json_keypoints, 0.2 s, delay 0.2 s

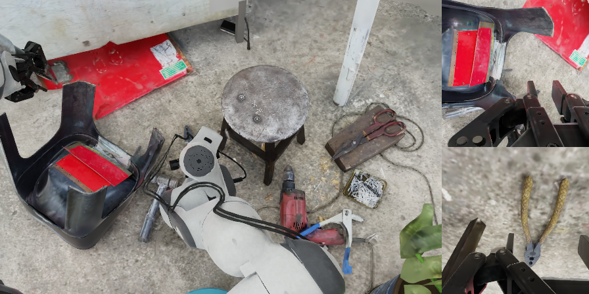R 542 165 71, 37 19 -91, -47 88 -1, 70. L 507 488 428, 31 -5 -95, 94 -16 31, 24. Camera 82 -26 1226, 41 9 -91, 22 -97 0
{"right": {"points": [497.8, 142.5, 180.8, 562.8, 125.6, 71.7, 520.7, 204.6, 71.1]}, "left": {"points": [470.3, 494.7, 542.4, 527.6, 485.0, 435.2, 486.4, 491.9, 421.6]}}

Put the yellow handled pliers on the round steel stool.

{"right": {"points": [507.9, 149.1, 176.3, 572.3, 129.2, 67.3, 534.1, 210.7, 67.0]}, "left": {"points": [470.2, 494.6, 542.5, 527.6, 485.0, 435.2, 486.3, 491.9, 421.6]}}
